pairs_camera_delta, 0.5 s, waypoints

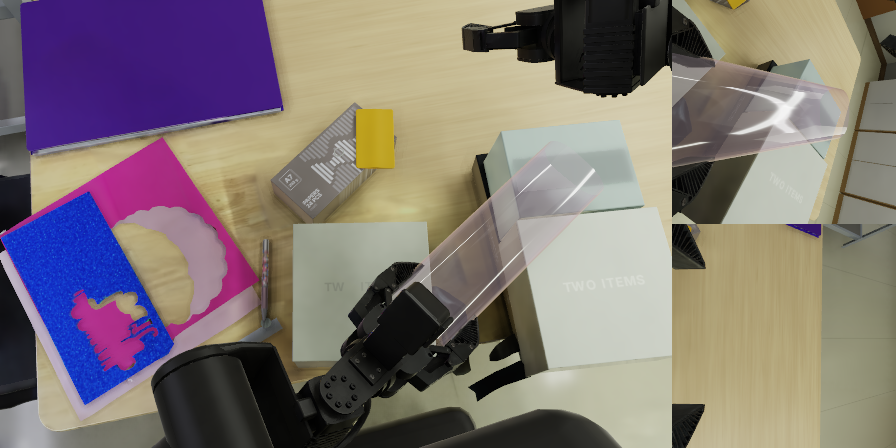R 228 -260 754, -13 -37 92, 98 -20 6, 108. L 127 84 683, 59 -34 73, 69 69 -24, 81. Camera 880, 0 -33 -94

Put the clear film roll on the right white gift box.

R: position x=+0 y=+0 z=+0 rotation rx=-0.1 ry=+0.0 rz=+0.0 | L: position x=+100 y=+9 z=-6 rotation rx=-0.2 ry=+4.6 rz=+13.0 grip=-11
